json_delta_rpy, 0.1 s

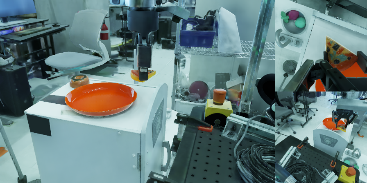R 457 -76 67, 0 -1 -100, -42 91 -1, 55. Camera 242 476 278, 35 -84 -41, -92 -38 0

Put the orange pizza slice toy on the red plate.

{"arm": {"position": {"x": 11.0, "y": 10.0, "z": -0.8}, "rotation": {"roll": 0.2, "pitch": 0.1, "yaw": 2.7}, "grip": 0.18}}
